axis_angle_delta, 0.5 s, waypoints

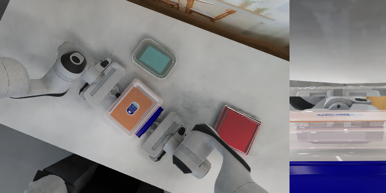R 421 -42 13, 29 90 -32, 95 -30 1, 0. L 476 130 28, -30 -91 -30, 95 -31 1, 0. Camera 438 -14 973, 8 4 -100, 40 -92 0

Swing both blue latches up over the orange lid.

right position: 0.7 1.4 0.1; rotation: 0.56 -0.58 -0.59 0.1
left position: -0.4 -1.5 -0.2; rotation: 0.88 0.35 0.33 1.0
